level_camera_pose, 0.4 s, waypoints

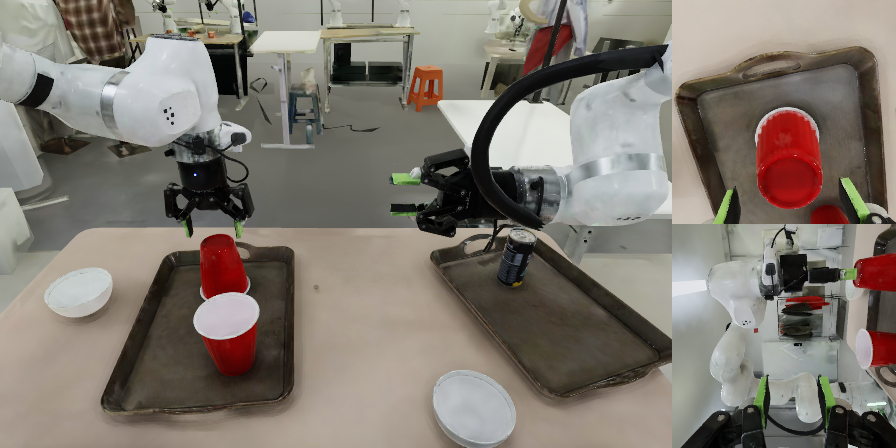R 95 293 533, -100 1 0, 1 100 0, 47. L -224 433 628, 0 100 1, 100 0 -1, 84. Camera 576, 0 54 84, 100 -1 0
R524573383400501500501600500047 L444608407500600501600500499084

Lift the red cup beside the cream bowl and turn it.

L447598399500600500598500481047
